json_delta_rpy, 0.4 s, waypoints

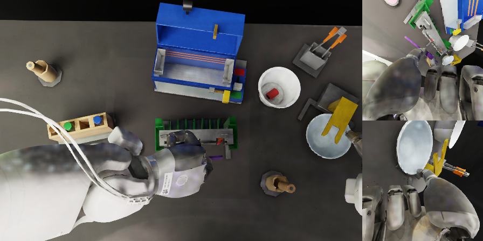R 416 -389 56, 51 37 -77, 5 89 46, 22, tips -51 -71 198, -48 -99 197, -29 -70 100, -9 -76 95, 9 -85 85. L 341 1 192, 42 -12 -90, 12 -98 18, 20, tips -44 82 192, -42 109 192, -23 78 97, -4 79 91, 17 85 83. Camera 302 11 866, 16 1 -99, 4 -100 -1

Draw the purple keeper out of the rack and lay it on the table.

{"right": {"position": {"x": 0.0, "y": -0.2, "z": -0.1}, "rotation": {"roll": 0.0, "pitch": -0.1, "yaw": 0.0}, "grip": 0.26, "thumb": {"thumb_x": 0.0, "thumb_y": -0.1, "thumb_z": 0.0}, "index": {"index_x": 0.0, "index_y": 0.1, "index_z": 0.0}}, "left": {"position": {"x": -9.5, "y": 2.6, "z": 2.0}, "rotation": {"roll": -2.2, "pitch": 3.9, "yaw": 0.9}, "grip": 0.00, "middle": {"middle_x": 0.0, "middle_y": 0.1, "middle_z": -0.1}, "ring": {"ring_x": 0.1, "ring_y": -0.1, "ring_z": 0.1}}}
